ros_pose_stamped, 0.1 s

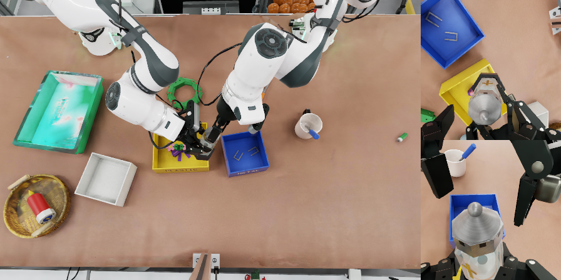R 590 10 230, 10 65 -75, 98 5 17, 55. L 578 41 304, 18 -29 -94, 86 -42 29, 79. Camera 860 33 1039, -32 -1 -95, 0 100 -1
right_pose: {position: {x: 0.5904, y: 0.0099, z: 0.2296}, orientation: {x: -0.624, y: -0.698, z: -0.295, w: 0.193}}
right_gripper: {position: 0.0553}
left_pose: {position: {x: 0.5784, y: 0.0405, z: 0.3041}, orientation: {x: 0.843, y: 0.510, z: 0.003, w: 0.173}}
left_gripper: {position: 0.0794}

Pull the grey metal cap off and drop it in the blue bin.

right_pose: {position: {x: 0.5905, y: 0.0100, z: 0.2297}, orientation: {x: -0.624, y: -0.698, z: -0.295, w: 0.193}}
right_gripper: {position: 0.0151}
left_pose: {position: {x: 0.5815, y: 0.0355, z: 0.2941}, orientation: {x: 0.846, y: 0.503, z: 0.001, w: 0.176}}
left_gripper: {position: 0.0796}
